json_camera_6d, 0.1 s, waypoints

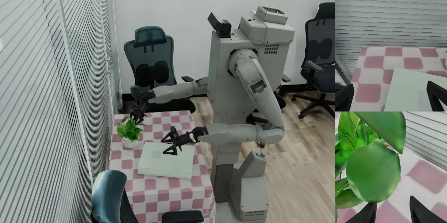R -235 79 2122, -49 85 -20, -72 -26 65, 40. L -21 199 1768, -93 35 14, -10 -58 81, 89. Camera 1384, 0 -83 -56
{"right": {"position": [-0.235, 0.079, 2.122], "rotation": [-0.492, -0.464, -0.737, -0.717, -0.264, 0.645], "gripper": 0.040}, "left": {"position": [-0.021, 0.199, 1.768], "rotation": [-0.360, -0.734, -0.576, -0.101, -0.583, 0.806], "gripper": 0.089}}

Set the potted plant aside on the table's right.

{"right": {"position": [-0.263, 0.105, 2.100], "rotation": [-0.489, -0.466, -0.737, -0.718, -0.264, 0.643], "gripper": 0.040}, "left": {"position": [-0.021, 0.199, 1.765], "rotation": [-0.360, -0.734, -0.576, -0.101, -0.583, 0.806], "gripper": 0.089}}
